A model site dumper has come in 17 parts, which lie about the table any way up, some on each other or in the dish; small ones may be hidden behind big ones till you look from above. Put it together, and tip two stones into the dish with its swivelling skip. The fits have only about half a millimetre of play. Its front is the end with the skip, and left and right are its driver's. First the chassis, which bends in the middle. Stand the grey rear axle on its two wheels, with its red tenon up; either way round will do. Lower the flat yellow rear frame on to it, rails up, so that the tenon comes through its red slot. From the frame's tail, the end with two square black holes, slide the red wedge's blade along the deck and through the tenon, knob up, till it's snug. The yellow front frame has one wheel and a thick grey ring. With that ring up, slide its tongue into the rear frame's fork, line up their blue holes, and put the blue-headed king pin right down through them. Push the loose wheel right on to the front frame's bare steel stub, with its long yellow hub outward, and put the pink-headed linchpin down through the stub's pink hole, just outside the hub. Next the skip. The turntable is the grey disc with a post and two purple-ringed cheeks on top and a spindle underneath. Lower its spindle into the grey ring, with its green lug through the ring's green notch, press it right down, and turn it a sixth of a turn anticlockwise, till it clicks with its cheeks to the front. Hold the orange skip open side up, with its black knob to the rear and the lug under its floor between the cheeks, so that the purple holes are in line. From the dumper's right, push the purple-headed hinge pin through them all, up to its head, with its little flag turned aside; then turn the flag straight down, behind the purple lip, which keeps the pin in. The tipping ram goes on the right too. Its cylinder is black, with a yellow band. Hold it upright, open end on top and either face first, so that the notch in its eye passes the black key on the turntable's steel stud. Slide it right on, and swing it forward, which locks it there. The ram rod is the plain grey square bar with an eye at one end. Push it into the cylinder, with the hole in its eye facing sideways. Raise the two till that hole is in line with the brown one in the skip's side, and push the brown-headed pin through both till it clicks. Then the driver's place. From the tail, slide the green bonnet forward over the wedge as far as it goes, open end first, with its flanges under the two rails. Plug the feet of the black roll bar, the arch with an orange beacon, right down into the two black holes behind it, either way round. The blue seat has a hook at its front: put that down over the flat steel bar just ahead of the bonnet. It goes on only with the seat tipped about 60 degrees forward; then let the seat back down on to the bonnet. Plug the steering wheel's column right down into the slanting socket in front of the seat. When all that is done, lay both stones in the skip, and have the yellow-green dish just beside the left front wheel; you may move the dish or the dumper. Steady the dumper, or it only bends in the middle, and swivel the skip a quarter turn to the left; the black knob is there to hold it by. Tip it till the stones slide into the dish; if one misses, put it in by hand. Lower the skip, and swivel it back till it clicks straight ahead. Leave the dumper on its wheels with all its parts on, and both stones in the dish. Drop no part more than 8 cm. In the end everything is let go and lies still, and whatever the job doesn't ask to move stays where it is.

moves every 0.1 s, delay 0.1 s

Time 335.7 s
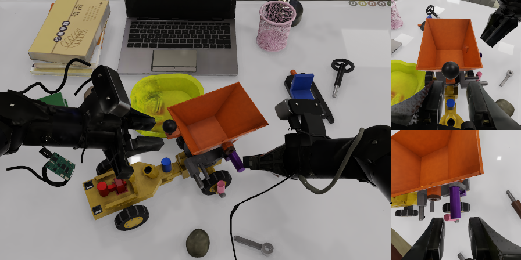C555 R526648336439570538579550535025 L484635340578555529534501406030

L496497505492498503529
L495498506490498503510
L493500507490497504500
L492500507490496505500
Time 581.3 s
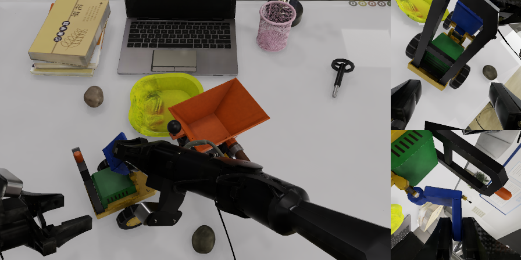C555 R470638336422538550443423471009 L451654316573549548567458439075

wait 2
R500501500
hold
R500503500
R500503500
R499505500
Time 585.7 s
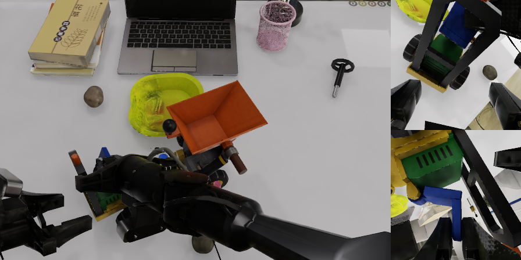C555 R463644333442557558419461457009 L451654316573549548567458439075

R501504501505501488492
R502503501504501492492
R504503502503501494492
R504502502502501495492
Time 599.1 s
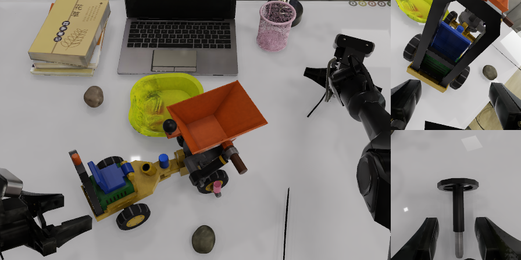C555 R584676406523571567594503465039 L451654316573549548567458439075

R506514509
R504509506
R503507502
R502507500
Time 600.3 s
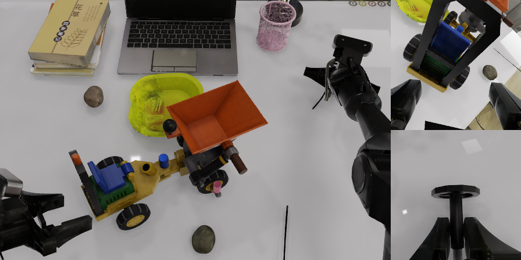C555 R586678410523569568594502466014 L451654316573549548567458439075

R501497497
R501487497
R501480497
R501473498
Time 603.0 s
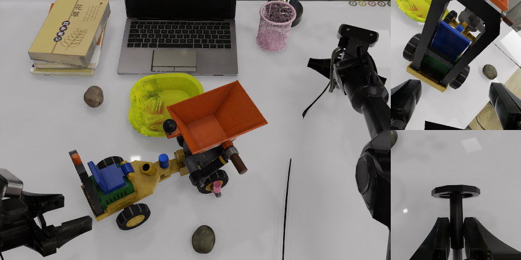C555 R586671409523570568594502466014 L451654315573549547567459438075

R469463497507485492490 L504452491511509509500
R460451496510481491490 L503443485513509513500
R454447494511478489490 L500441480513507516500
R454447490512478489490 L496445477512503518500
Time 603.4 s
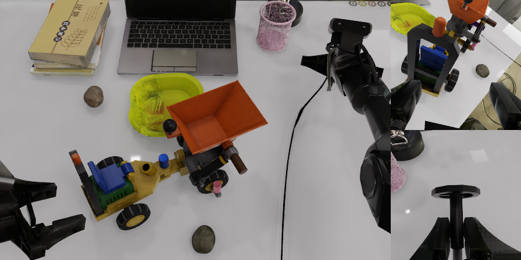C555 R578661408517564575598498480014 L452640312572552546564474428075

R454449487512479489490 L492449478512500519500
R459455485512481490490 L493465486511499516500
R463461484511483491490 L495479493510500513500
R467468485509486492490 L497488499509501510500
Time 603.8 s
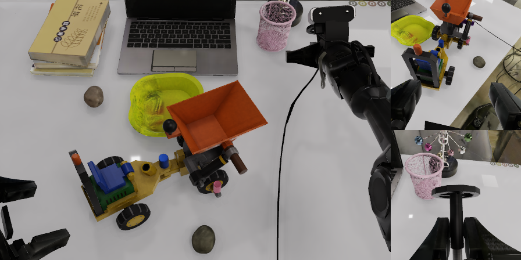C555 R565645404505552585599488501014 L451626303564561547561496421075

R467472483508487493490 L499494505509503509500
R465474480508487494490 L500497510509504508500
R464475478508487494490 L502500512510506509500
R473484486506490496490 L500498515509502506500
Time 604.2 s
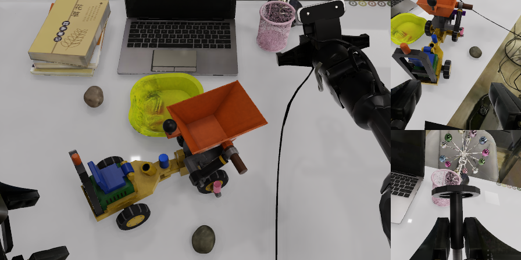C555 R556634398497544590597479513014 L452627299562566542553504415075

R473487484505491497490 L500499517509502506500
R471489480505490497490 L500499519510502506500
R467487475506489497490 L501501519511504507500
R473490482505491498490 L499500520510502505500
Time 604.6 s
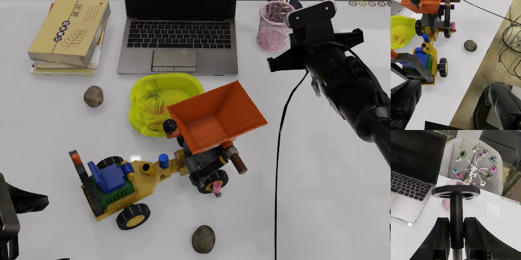C555 R549627392490539592594473522014 L454629297562569538542511410075

R472490480505492497490 L500500521511502505500
R471492476505492498490 L501501520511503506500
R469490471506490498490 L502503519511504507500
R475493479505492499490 L500502520510502505500
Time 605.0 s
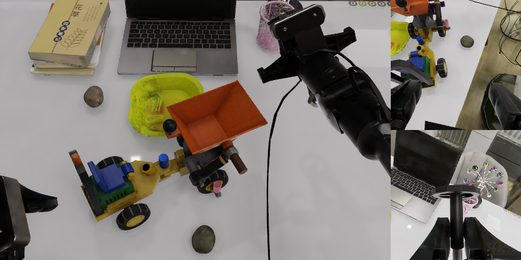C555 R541622384482534592589466529014 L455631296561571534530518407075

R475494478505492500490 L501502520510502505500
R474494475505491499490 L502502520511503506500
R472494470506490498490 L503504519511505507500
R476496478505492499490 L502501520510502505500
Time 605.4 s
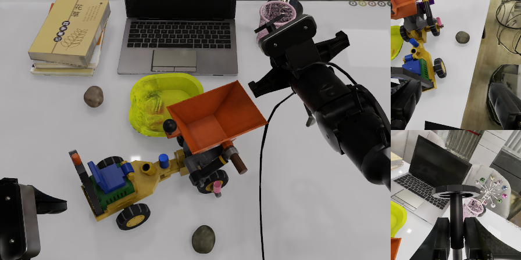C555 R534616375475528593585461535014 L456633296560574530519524405075

R477498477505492499490 L502501520511502504500
R477499473505491499490 L503500520512503505500
R476499467506490499490 L505502520513504506500
R479501476505492500490 L503500520511502504500
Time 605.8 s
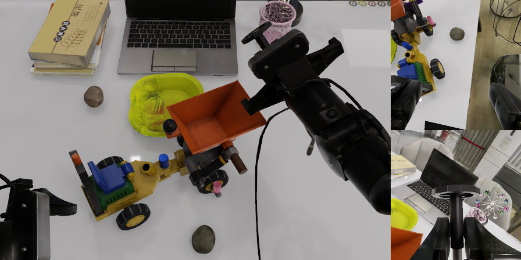C555 R528612365468522592580455539014 L458636296558577527507528404075

R480502475505492499490 L504499522513501503500
R480503472505491498490 L506499522514501503500
R479503466506490499490 L508499523516502504500
R482505476504492500490 L506499522513500503500
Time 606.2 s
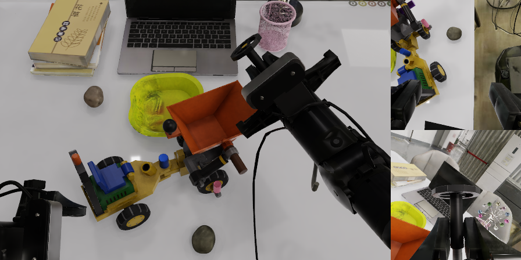C555 R524608354460516590575448542014 L460637296557578526497534406075

R480510476504491499490 L508498523515500503500
R477514473503490498490 L511496524518501502500
R477516471503490498490 L513495524519501502500
R471524475501489497490 L514493524520502501500
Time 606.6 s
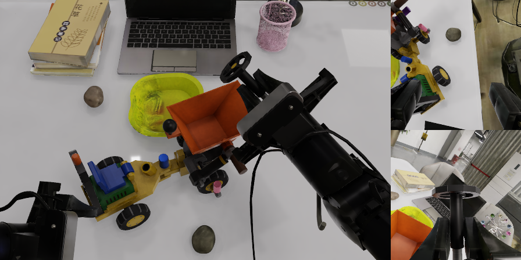C555 R519607343452510587569443545014 L463639297556578529487542410075

R468532480498488496490 L515491524521502501500
R467537485496489497490 L515490524520502500500
R467540487494489497490 L513489523518500499500
R465543488493489496490 L511488523516498498500
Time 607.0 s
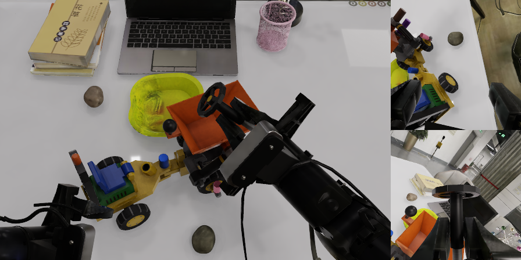C555 R510611334442510581559437551014 L467639297556577532477551417075

R464548489491489496490 L509487523515498497500
R472543494491492497490 L507487523513496496500
R474543492491492497490 L505487522512496496500
R472544489491491496490 L504487522511495496500
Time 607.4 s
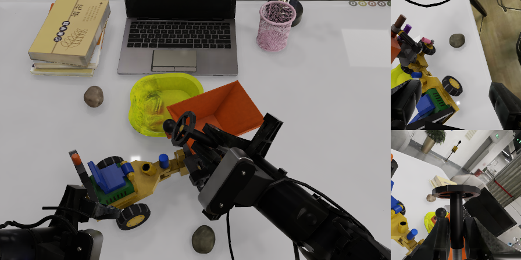C555 R501620329433516573550436559014 L469640298556576534474555421075

R469548484491490495490 L504487522511495496500
R475542488492492495490 L504487522511495496500
R476542486493492495490 L504487522511495495500
R475544483493491495490 L503487520510495495500
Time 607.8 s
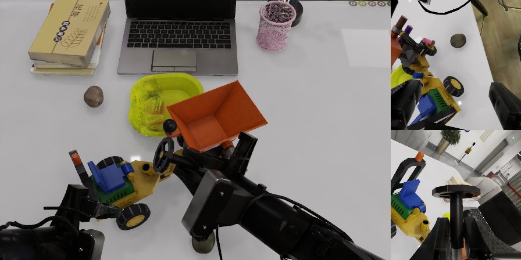C555 R495627324428522566540436565014 L469639298556575535474556422075

R473547480492490495490 L502489517508495496500
R480539486492493496490 L502491513506496497500
R484536487493495496490 L501493510505497498500
R485534486493495496490 L501495506503498498500
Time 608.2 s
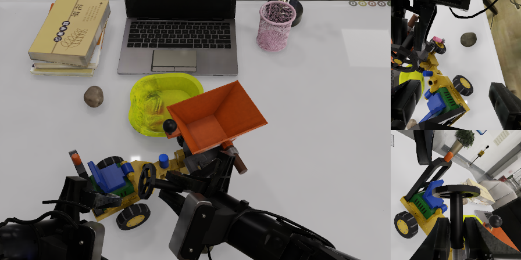C555 R489634318423527558531436570014 L469638302557571541478561424075

R486535486493495496490 L500497503
R488533488493496497490 L500498501
R489531490493497498490
R491528492494497498490
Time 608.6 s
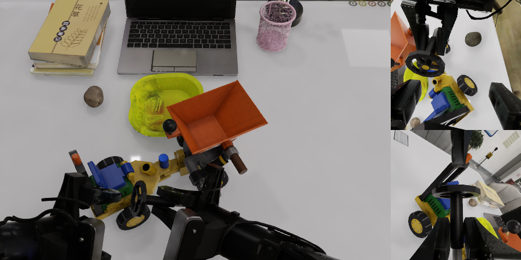C555 R486639313421530553524436573014 L470637303557570543479563425075

R493526494494498498490
R494526494494499498490
R493526493494498497490
R493527493494498497490
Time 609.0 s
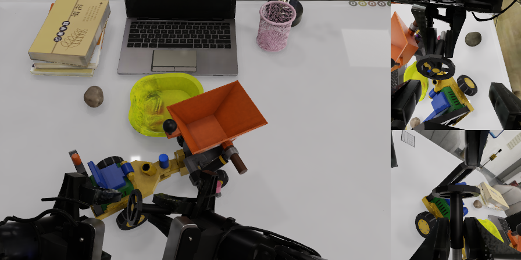C555 R484641311420531551521436574014 L470637303557570543479563425075

R494526494494499497490
R495524496494499498490
R496522497494500498490
R497521499494501499490
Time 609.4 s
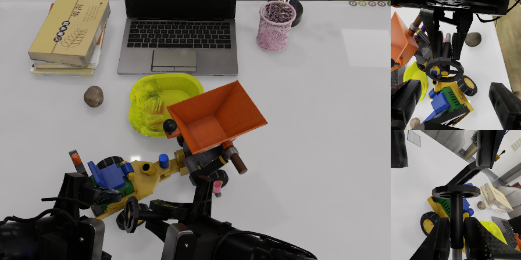C555 R483643310419533549519436574014 L470637303557570543480563425075

R497520499494501499490
R498520499494501499490
R498520499494501499490
R498517499495501499490
R499510500496501500490
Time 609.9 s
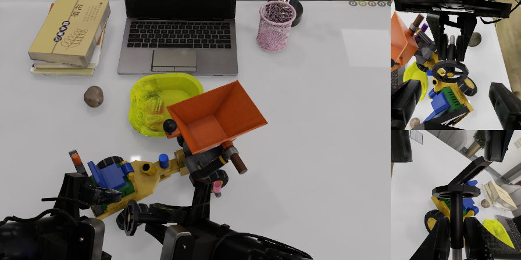C555 R483646310420535548518438576014 L470637303557570543480563425075

R499504500
hold
hold
hold
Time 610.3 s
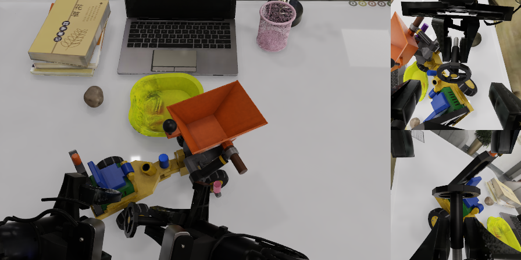C555 R482648310420536548519440577014 L470637303557570543480563425075

L503503503500502500500
L506507506499503500500
L509511509499503500500
L510514511
L509513509498501500500
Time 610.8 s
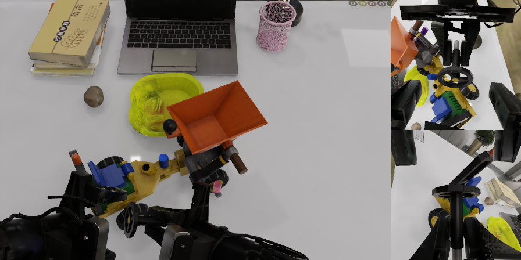C555 R482648310420536548519440578014 L472638304559569542478564426075

L508512507
L507511505
L506511504
L506511503
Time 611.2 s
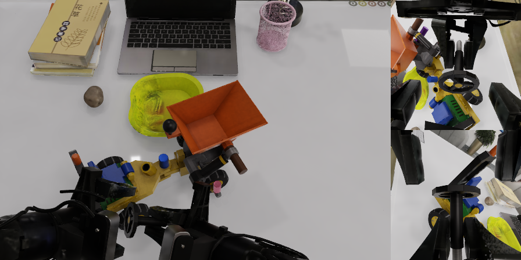C555 R482648310420536548519440578014 L474641307559569542478563426075

L505509501
L505508500
L506509501
L505508500
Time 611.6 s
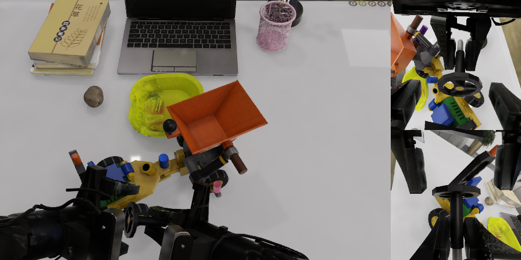C555 R482648310420536548519440578014 L475642308559569542479563426075

L504507499
L503505498
L502504497
L502504497
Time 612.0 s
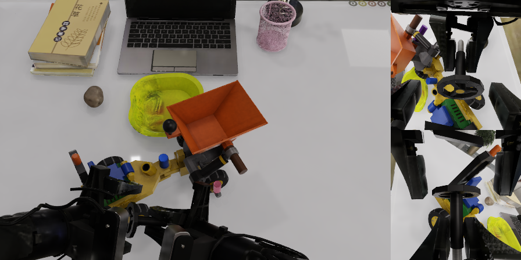C555 R482648310420536548519440578014 L476643309559569542479563426075

L502504497
L501503497
L501502498
L500502498
L500501498
L500501498
hold
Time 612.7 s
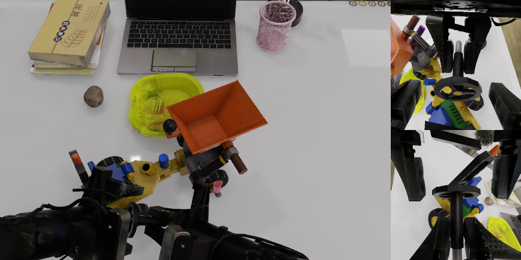C555 R482648310420536548519440578014 L476644309559570541478563425075

hold
hold
hold
L500500500500500500460
L500500500500500500460
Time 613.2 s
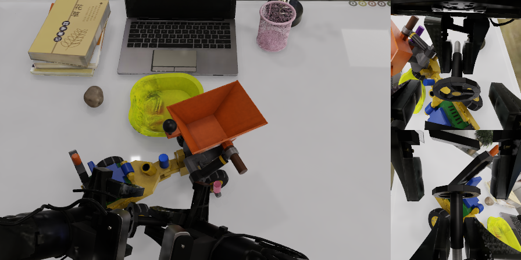C555 R482648310420536548519440578014 L476644308559570540477562425068

L500500500500500500460
L500499501500500500460
L500499501501500500460
L500499501501500500460
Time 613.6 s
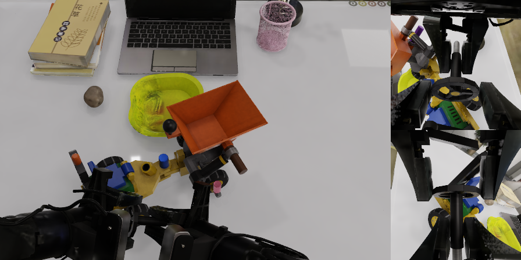C555 R482648310420536548519440578014 L476644308559570540477562425051

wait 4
R500500500500499500514
R500500500500499500514
R500500500500500500511
hold
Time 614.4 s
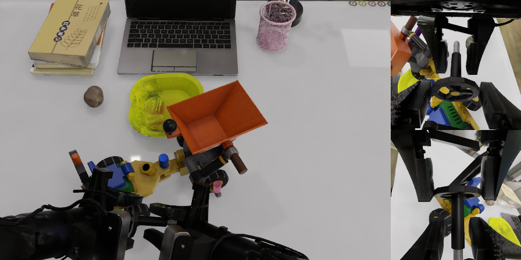C555 R482648309420536547519440578026 L476644308559570540477562425051

hold
hold
hold
hold
R501500501
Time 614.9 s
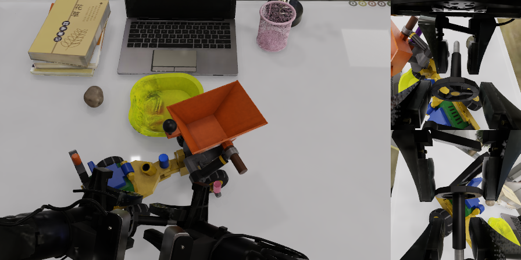C555 R482648309420536547518440578026 L476644308559570540477562425051

R501500500
R506498496
R511496493
R515494491
R516494491
